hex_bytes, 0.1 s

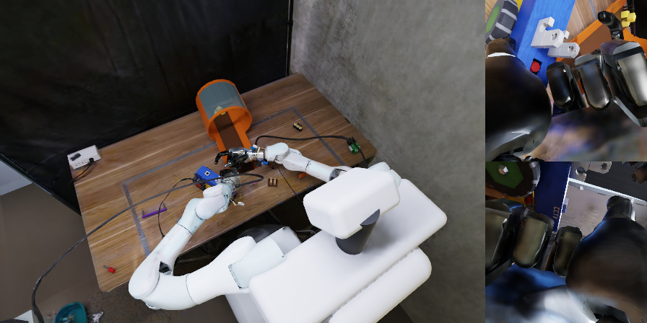R -91 1079 695, -67 -37 -64, 74 -42 -53, 52, tips 31 -127 246, 34 -190 246, 32 -137 143, 51 -142 133, 63 -143 118. L -84 1122 614, -53 76 37, 58 0 82, 48, tips -46 137 237, -46 196 237, -17 148 143, 1 156 132, 19 160 122. Camera 1249, 0 83 55, 100 0 0

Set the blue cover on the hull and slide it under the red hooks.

8008008008008008006CB8008008008008008008008008008008008008008008007E97FF818800800800FFF800800800800800800800800800800800800800800800
